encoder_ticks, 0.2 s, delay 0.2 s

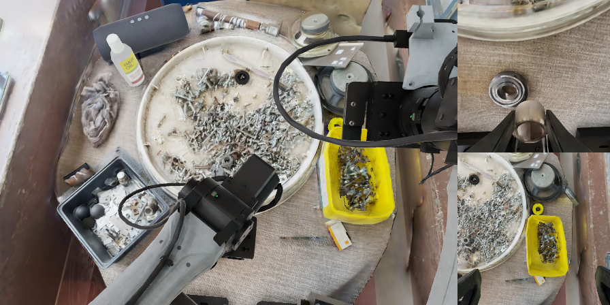R joints -13 76 97 -84 -6 -12, 271 -170 317, 47 0 -88, 1 -100 1, 98. L joints -34 66 40 -65 0 -32, 129 38 76, -2 1 -100, -4 -100 -1, 26. Camera 58 1 718, 35 6 -93, 8 -100 -4
1898,2913,3157,1095,1982,1910,98,1660,2799,2507,1303,2051,1687,26

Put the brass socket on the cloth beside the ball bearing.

1898,2913,3157,1095,1982,1910,98,1557,2875,2451,1407,2050,1610,15
